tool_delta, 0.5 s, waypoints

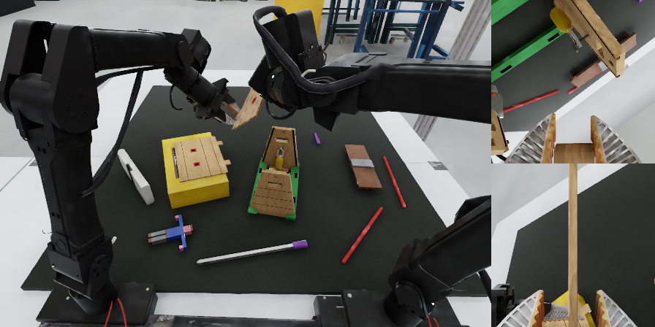R 50 233 541, -15 33 93, 83 55 -6, 27. L -24 351 591, 70 70 10, 39 -50 78, 19. Camera 563, 0 65 76, 100 0 0

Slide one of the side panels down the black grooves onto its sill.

R500500500500500500473 L500500500500500500481
